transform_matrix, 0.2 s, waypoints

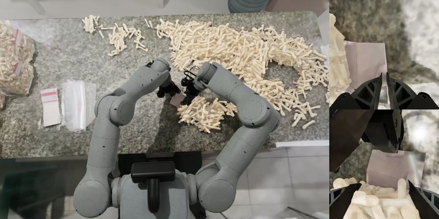R 418 -155 51, -19 41 -89, 87 -35 -34, 76. L 449 -104 27, -18 -32 -93, 51 78 -36, 10. Camera 118 -35 1082, 23 -1 -97, -4 -100 0
right matrix: 0.455 0.871 -0.187 0.418 0.842 -0.352 0.409 -0.155 0.291 -0.343 -0.893 0.051; gripper: 0.076
left matrix: -0.843 0.506 -0.183 0.449 0.538 0.781 -0.316 -0.104 -0.017 -0.365 -0.931 0.027; gripper: 0.010

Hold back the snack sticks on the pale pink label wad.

right matrix: 0.460 0.866 -0.195 0.415 0.846 -0.360 0.393 -0.161 0.271 -0.345 -0.899 0.048; gripper: 0.075
left matrix: -0.846 0.515 -0.138 0.467 0.533 0.805 -0.260 -0.077 -0.023 -0.294 -0.956 0.027; gripper: 0.000
